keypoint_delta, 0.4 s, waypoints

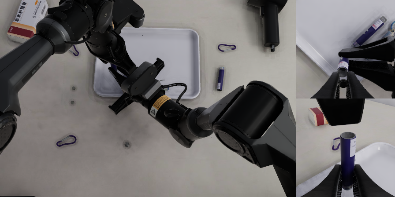R -63 800 349, -72 23 66, 68 0 74, 12. L -71 730 353, 9 99 9, 71 0 -71, 7. Camera 856, 1 94 33, 100 -1 0

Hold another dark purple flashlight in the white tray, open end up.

R500500499505499505498500497 L503512501499500505505500499
